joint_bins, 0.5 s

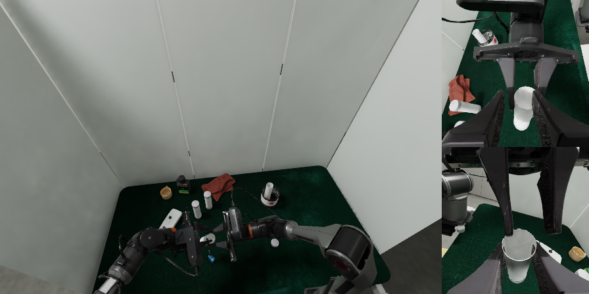R joints 40 98 -43 -67 -55 20, 194 74 233, -1 98 -21, 95 8 31, 31. L joints -24 62 -44 -50 48 93, 192 84 274, 29 -73 -62, -95 -13 -29, 33. Camera -80 37 975, 70 -4 -71, -8 -100 -3

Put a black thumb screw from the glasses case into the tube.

128 128 128 128 128 128 0 166 144 114 149 134 119 60
